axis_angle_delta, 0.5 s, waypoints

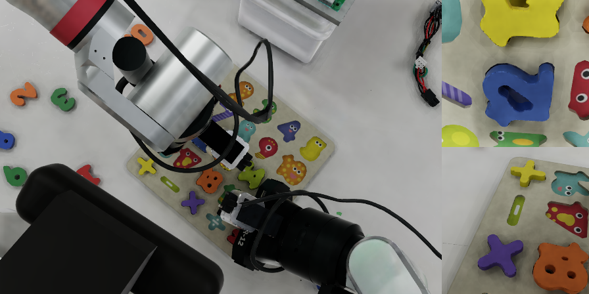R 201 -28 20, -11 82 -57, 99 13 0, 0. L 278 106 34, 10 10 -99, -99 10 -9, 32. Camera 148 -45 826, 15 10 -98, 54 -84 0

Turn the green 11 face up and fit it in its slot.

right position: -0.1 -0.3 -0.2; rotation: -0.98 0.18 -0.12 0.7
left position: 0.0 0.0 -0.6; rotation: -0.60 0.28 0.75 0.5; gripper: 2.1
